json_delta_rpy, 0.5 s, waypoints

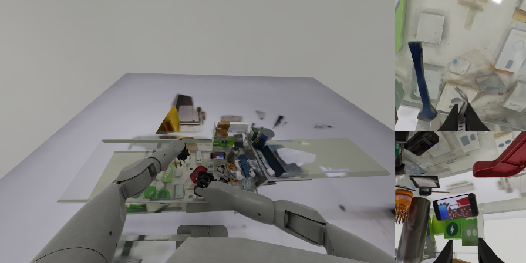R 453 -18 150, 62 -26 -74, 39 92 0, 23. L 624 177 31, -10 -2 -99, 32 -95 -1, 6. Base. Camera 159 61 941, 66 0 -75, 0 -100 1

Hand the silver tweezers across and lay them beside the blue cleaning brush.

{"right": {"position": {"x": 0.7, "y": 0.1, "z": 0.6}, "rotation": {"roll": 0.0, "pitch": -0.2, "yaw": 0.0}, "grip": 0.27}, "left": {"position": {"x": -0.9, "y": -1.2, "z": -12.2}, "rotation": {"roll": -0.6, "pitch": 0.3, "yaw": 0.4}, "grip": 0.00}}
